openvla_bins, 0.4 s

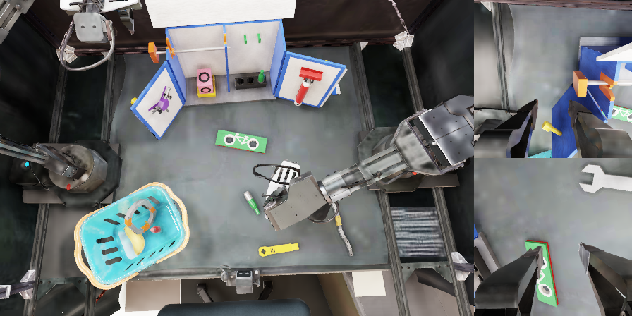R 122 55 712, 23 -24 94, -25 92 30, 33. L -268 -299 619, 1 25 97, 100 -9 1, 32. Camera 814, -1 -25 -97

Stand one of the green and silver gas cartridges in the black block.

120 157 130 124 97 174 132 128 128 128 128 128 128 129
